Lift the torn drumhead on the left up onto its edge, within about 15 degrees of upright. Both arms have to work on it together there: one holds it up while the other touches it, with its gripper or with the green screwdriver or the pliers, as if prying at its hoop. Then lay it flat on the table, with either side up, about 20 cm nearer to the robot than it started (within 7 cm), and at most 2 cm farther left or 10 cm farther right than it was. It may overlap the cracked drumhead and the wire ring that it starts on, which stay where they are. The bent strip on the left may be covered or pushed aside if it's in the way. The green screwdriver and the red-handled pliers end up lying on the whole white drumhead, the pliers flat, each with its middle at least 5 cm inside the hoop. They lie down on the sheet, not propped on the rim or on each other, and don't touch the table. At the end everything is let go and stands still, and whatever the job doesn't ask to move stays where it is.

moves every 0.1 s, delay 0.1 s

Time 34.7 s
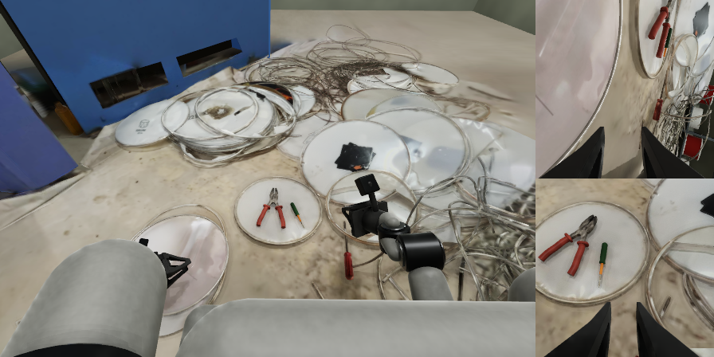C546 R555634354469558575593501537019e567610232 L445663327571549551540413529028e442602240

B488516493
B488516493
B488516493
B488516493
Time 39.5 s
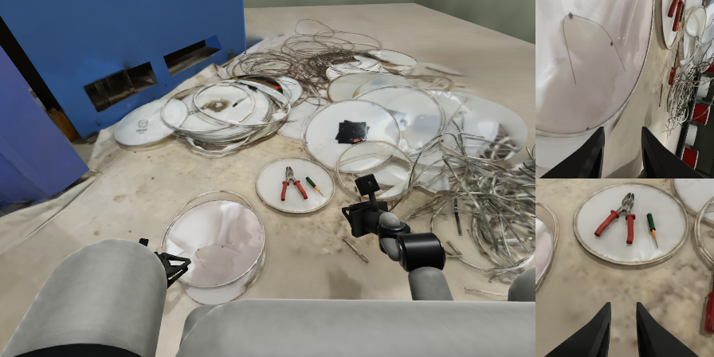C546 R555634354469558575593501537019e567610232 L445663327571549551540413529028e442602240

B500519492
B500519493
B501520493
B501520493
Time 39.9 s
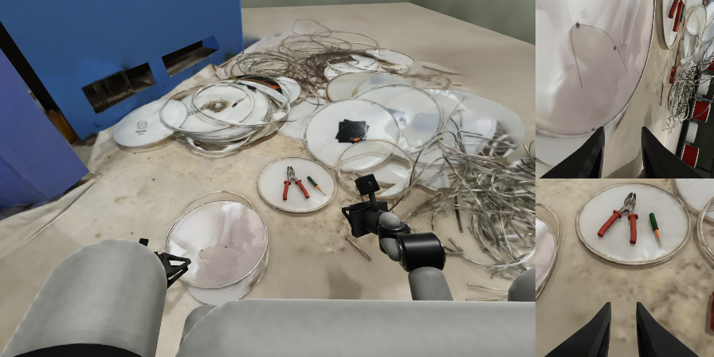C546 R555634354469558575593501537019e567610232 L445663327571549551540413529028e442602240

B501520492
B501520492
B501519492
B501519492
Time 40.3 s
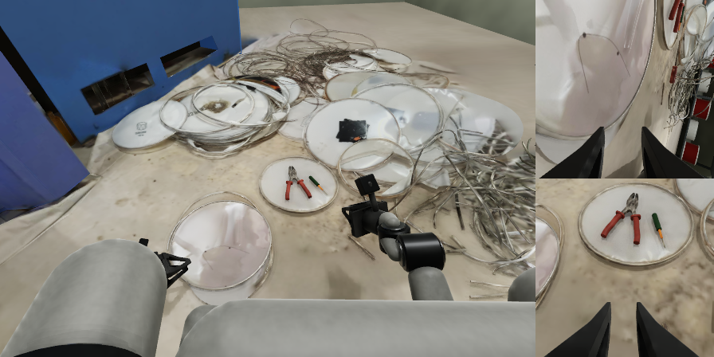C546 R555634354469558575593501537019e567610232 L445663327571549551540413529028e442602240

B501519493
B501520492
B501520492
B500520492
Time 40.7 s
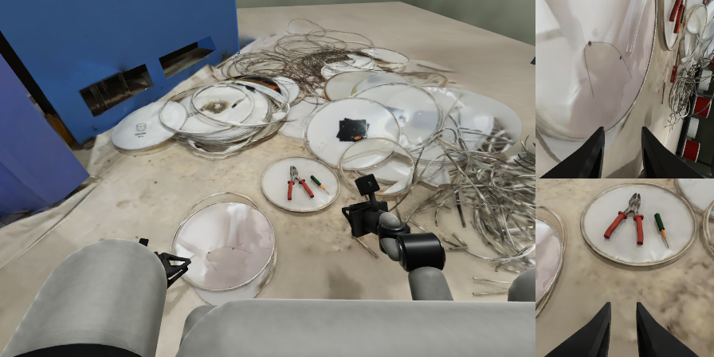C546 R555634354469558575593501537019e567610232 L445663327571549551540413529028e442602240

B500520492
B500520493
B501520493
B501519492
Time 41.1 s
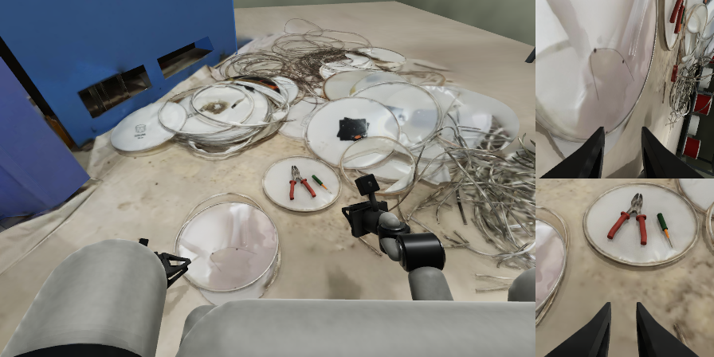C546 R555634354469558575593501537019e567610232 L445663327571549551540413529028e442602240

B501519492
B501519492
B501520492
B501520493
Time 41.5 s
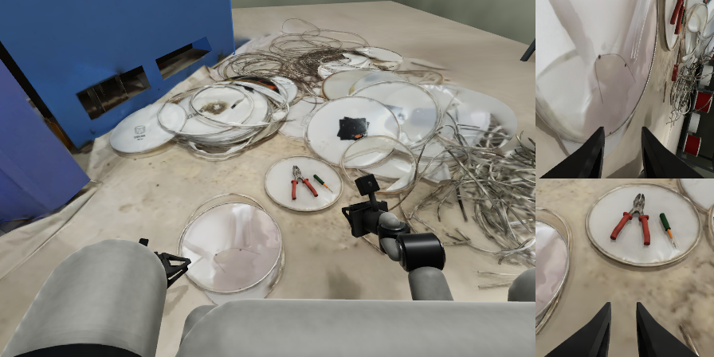C546 R555634354469558575593501537019e567610232 L445663327571549551540413529028e442602240

B500520493
B500520493
B500520492
B501519492
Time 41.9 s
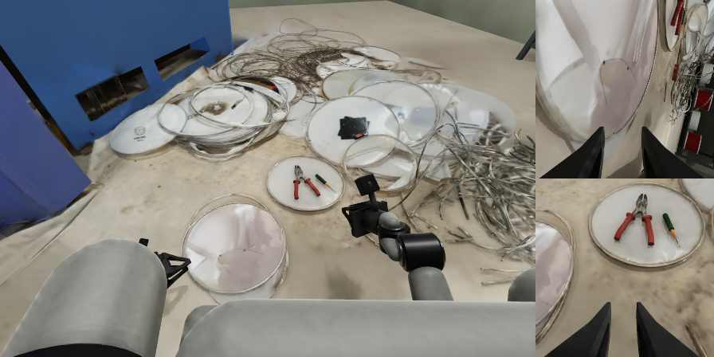C546 R555634354469558575593501537019e567610232 L445663327571549551540413529028e442602240

B501519492
B501519492
B501520492
B500520493
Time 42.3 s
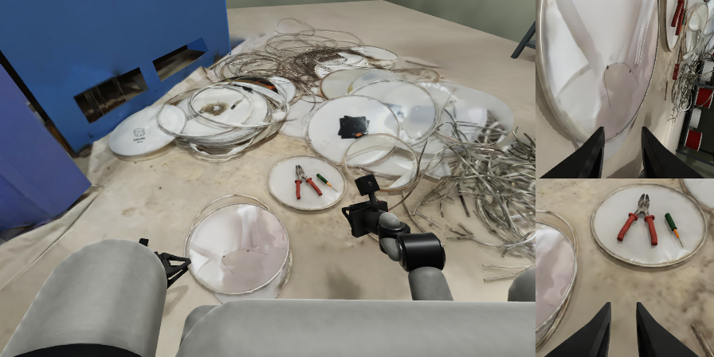C546 R555634354469558575593501537019e567610232 L445663327571549551540413529028e442602240

B500520493
B500520493
B501520492
B501520492
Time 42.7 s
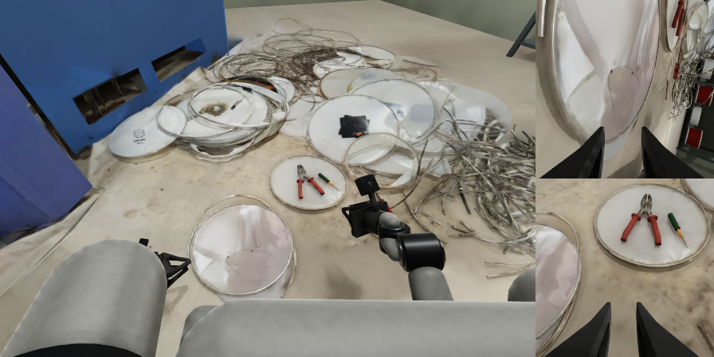C546 R555634354469558575593501537019e567610232 L445663327571549551540413529028e442602240

B501520492
B501519492
B501514495
B501509497
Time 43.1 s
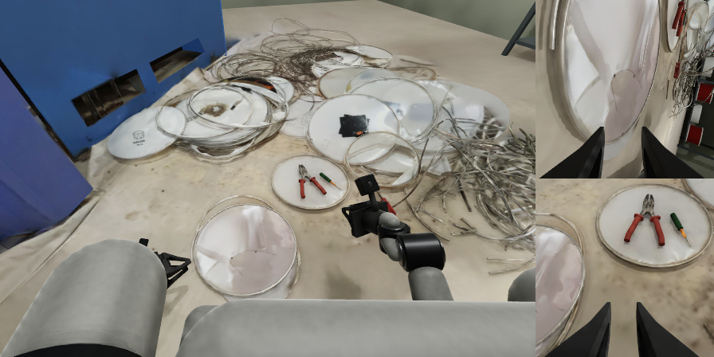C546 R555634354469558575593501537019e568610232 L445663327571549551540413529028e442602240

B501505499
hold
hold
hold
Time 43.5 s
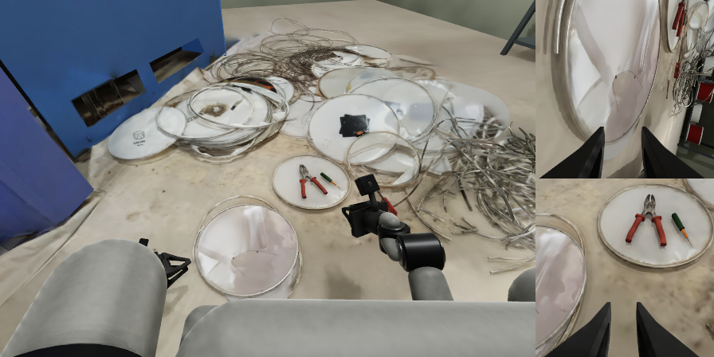C546 R555634354469558575593501537019e567610232 L445663327571549551540413529028e442602241

L500506500
L501511501
L502522501
L502527502501500501500
L500518501
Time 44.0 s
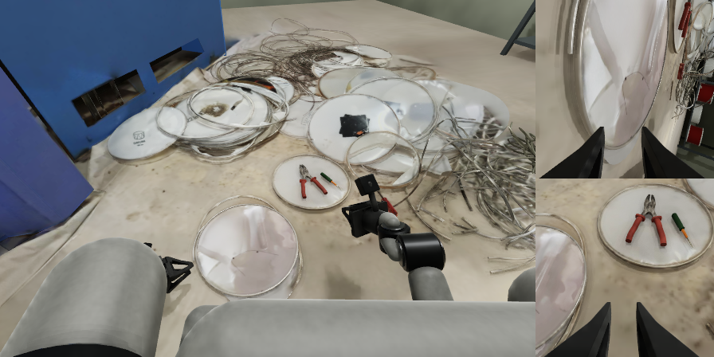C546 R555634354469558575593501537019e567610232 L446670326570550551540413529028e441601242

L500514502
L500515504
L501516503
L500510502
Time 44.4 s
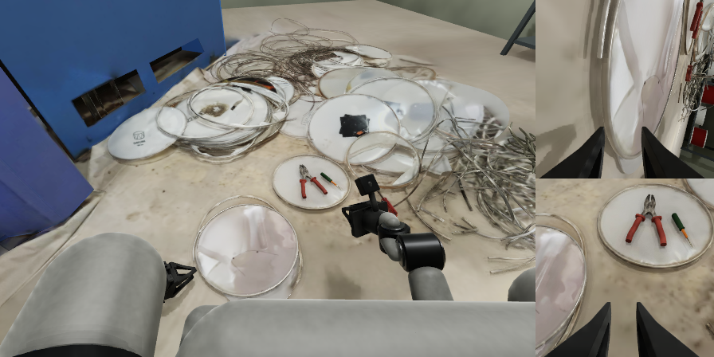C546 R555634354469558575593501537019e567610232 L446678326570550551541413529028e440601245

L500507503
L500507503
L501508502
L500505502
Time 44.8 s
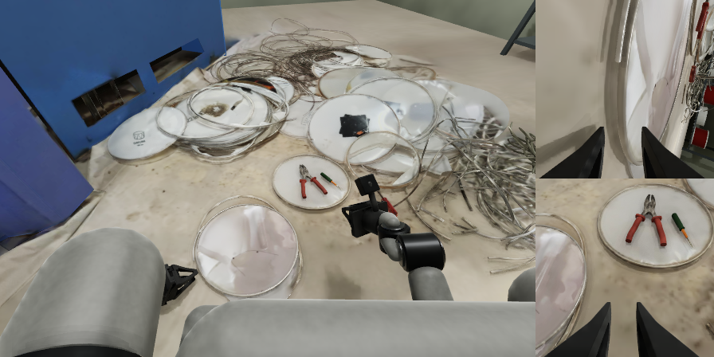C546 R555634354469558575593501537019e567610232 L446681327570550551541414529028e440601247

L501505502
L502506503
L502505502
L501505501
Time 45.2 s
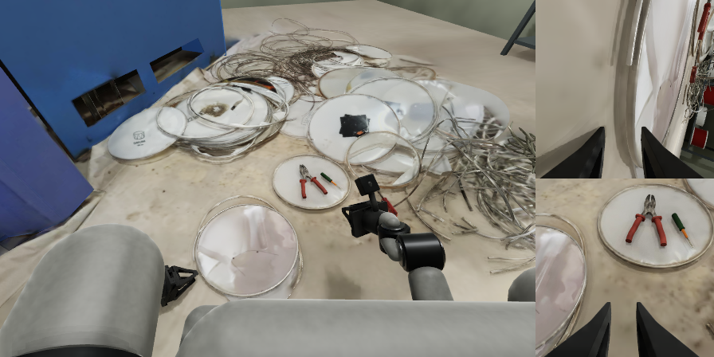C546 R555634354469558575593501537019e567610232 L446683327570550552540413529027e439600249

L502506501
L502505500
L502505500
L502505500
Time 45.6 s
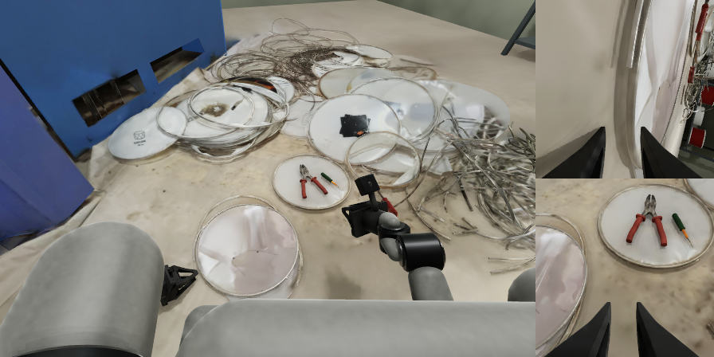C546 R555634354469558575593501537019e567610232 L446683327570549552539413529026e439600250

L502505500
L502505500
L502505500
L502505500
L502505500
L502505500
L502505500
L502505500
L502505500
L502505500
L501503500
L501502500
L502499502
L503497503
L508498505
L512500507
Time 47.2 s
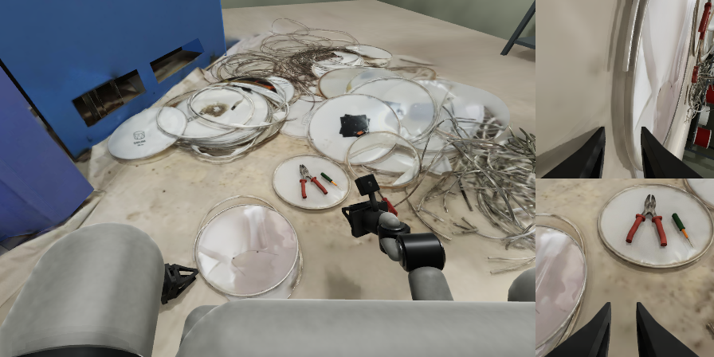C546 R555634354469558575593501537019e567610232 L446683328569551551542414528027e440600250

L514500509
L513500509
L513500509
L500500500500500500500 B500500500
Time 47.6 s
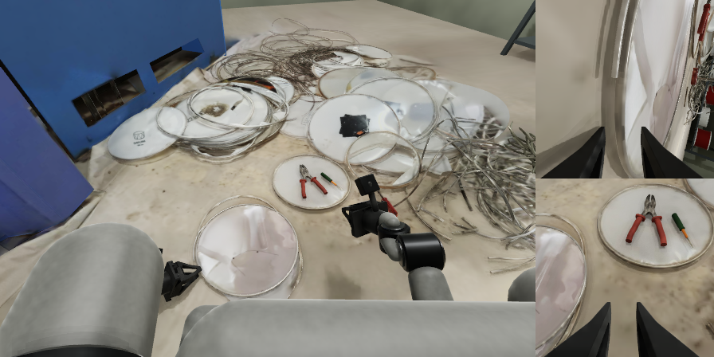C546 R555634354469558575593501537019e567610232 L448683330569551552542414529027e441601250

L500500500500500500500
L496501498
hold
hold
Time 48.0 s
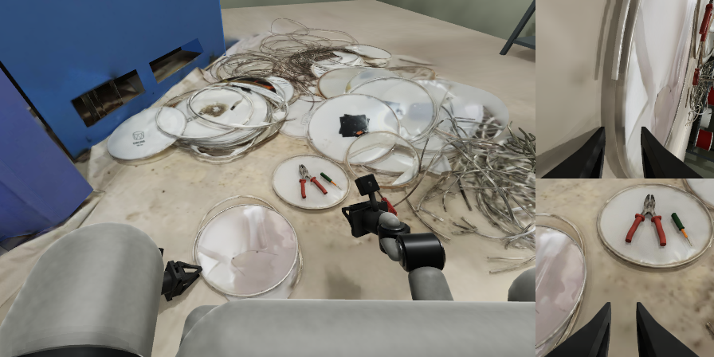C546 R555634354469558575593501537019e567610232 L448683330569551552542414529027e441601250

L500500500
L500500500500501499500
L502499501
L504498503500501498500
L507499505
L509499508
L509500507
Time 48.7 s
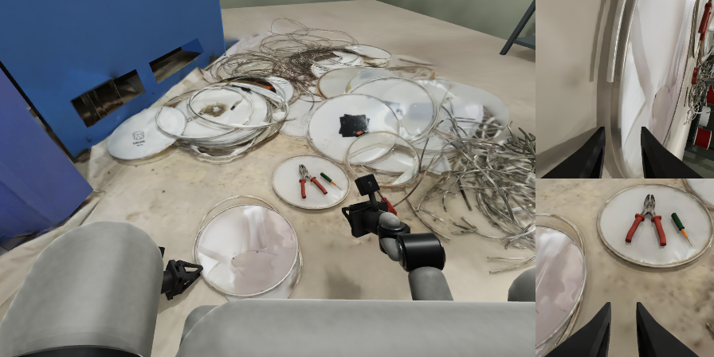C546 R555634354469558575593501537019e567610232 L449682331569551551542414529027e441601251

L510501506
L508502504
L508501504
L506502503499500499472
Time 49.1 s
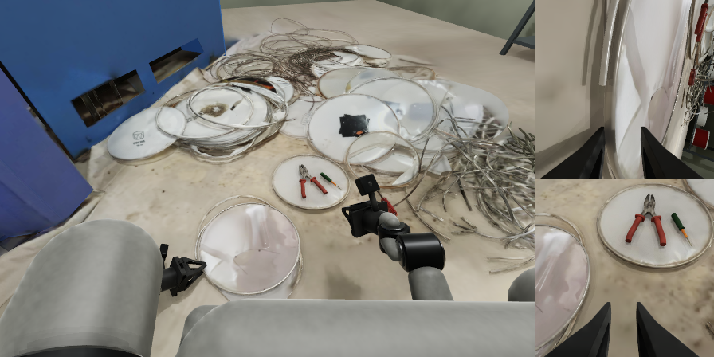C546 R555634354469558575593501537019e567610232 L451682333570550552541413528027e442601252

L505501503500500499472
L504500503500500499487
L504500502500501500490
L504496502501501499500
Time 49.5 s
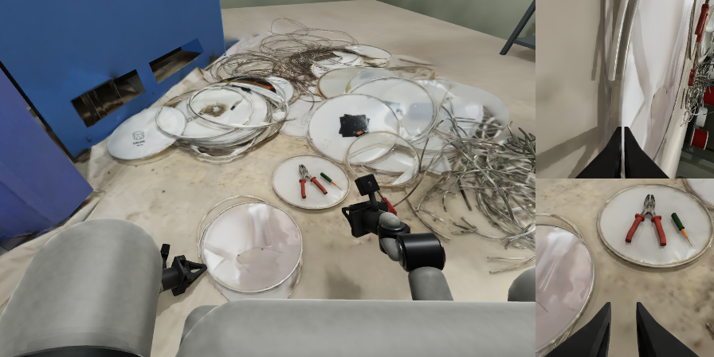C546 R555634354469558575593501537019e567610232 L452683334570550552540413529001e443602253

L503493501
L502484501502500497500
L500479500502499496500
L501476500503500495500
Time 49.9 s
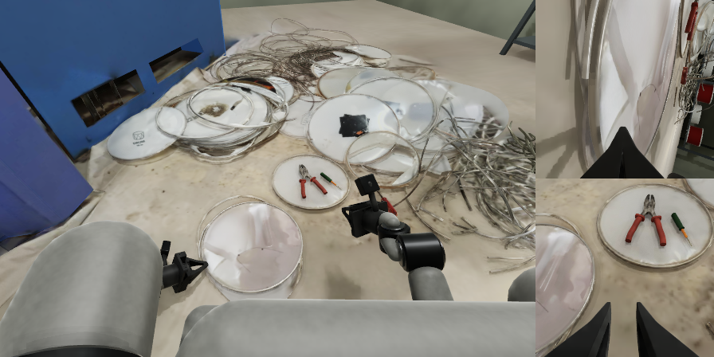C546 R555634354469558575593501537019e567610232 L454677334572546552538411527000e443602251

L502474500504500495500
L503473501504500495500
L504475501503500495500
L505475502503500496500
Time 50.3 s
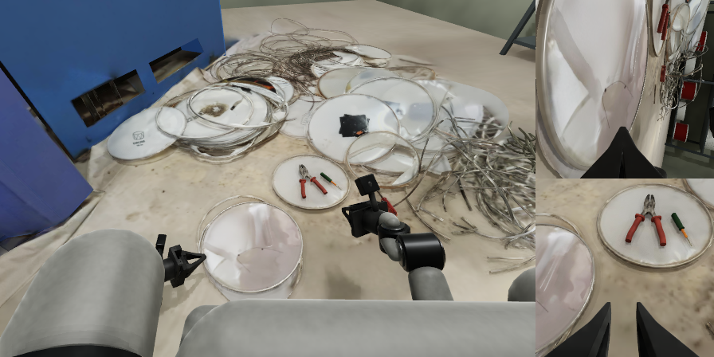C546 R555634354469558575593501537019e567610232 L455666335575538554531408522000e444603246

L506474503503500496500
L506474502502500496500
L504474501
L502480501e499500495
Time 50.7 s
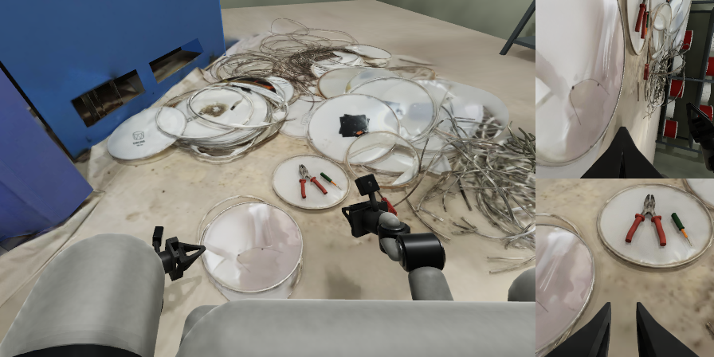C546 R555634354469558575593501537019e567610232 L456655336576534555527406519000e445604244

L503487501e494498495
L500498498
hold
hold
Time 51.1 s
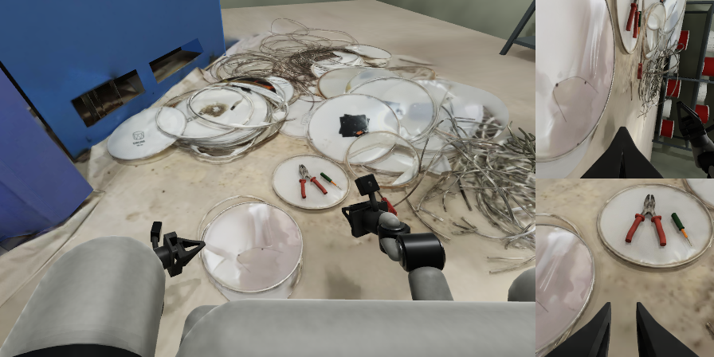C546 R555634354469558575593501537019e567610232 L457650336577532555526405519000e445604243

hold
R497506502499500499500 L498504499
R494512505498500498500 L496507498499500501500
R488525512495499497495 L494513495498501502514
R486534518493499496495 L492519493498500503509e484492496
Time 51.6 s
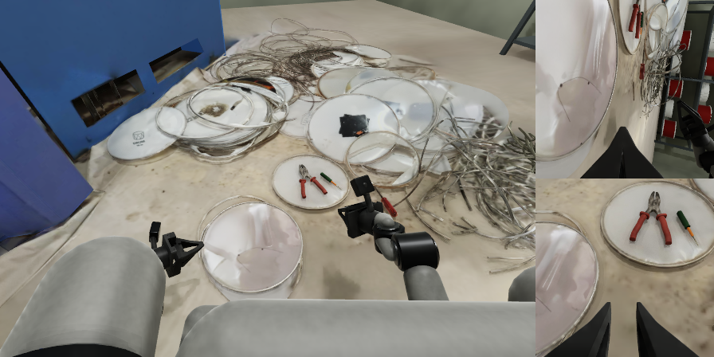C546 R552636354468559574592502538019e567610233 L456651336576534555527406519000e444603242

R480541524491498495492 L487525490497500505512e482490496
R478545527490498494495 L484528487495500505505
R477546529490498494494 L484529488496500505511
R477544529491499495500 L485528489496500505508
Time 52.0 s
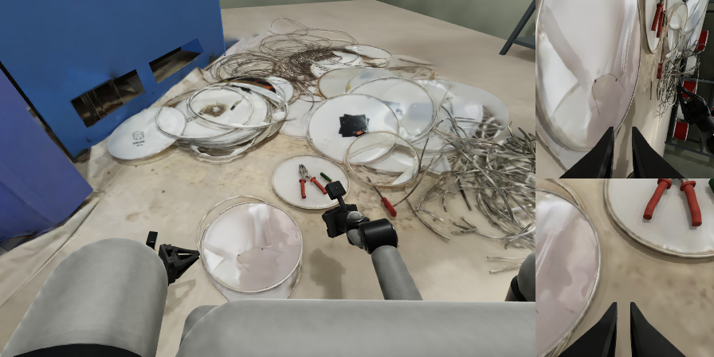C546 R543657363470572562591501542008e565610249 L451661331574542553534409524015e438600241

R477540528493499496493 L486524491497500504512
R477536526494499497500 L487520494498500504508
R482528521497499497500 L492513497499500503500
R487521518499499498500 L494508498
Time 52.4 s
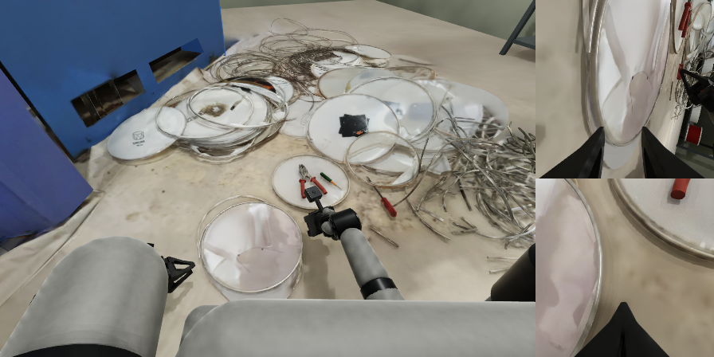C546 R534675371473581553590502543000e559607265 L446671327571549551539413529028e436598242

R495514513 L497504500
R498508508 L498502500
R499502505
R500501503 L501500502
